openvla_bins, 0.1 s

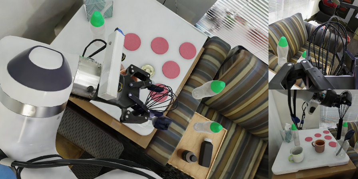R 63 30 476, 88 26 39, -8 90 -42, 61. Camera 852, 14 -17 -97

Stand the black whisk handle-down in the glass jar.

131 135 125 134 139 135 65
